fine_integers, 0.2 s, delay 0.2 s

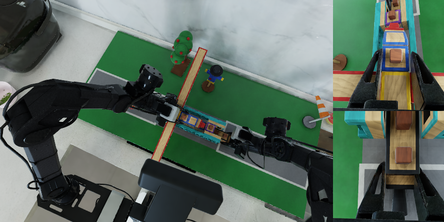R 350 -165 50, 5 70 -72, 100 -6 1, 31. L 342 21 163, 9 -86 -49, -95 7 -29, 31. Camera 179 19 740, 27 10 -96, 35 -94 0
35009,-16459,5000,-18239,-17331,-7552,3103,34241,2107,16258,14430,-18310,11458,3096

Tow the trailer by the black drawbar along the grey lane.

34739,-21609,4940,-18297,-17283,-7552,0,33877,-3138,16530,14538,-18266,11495,0
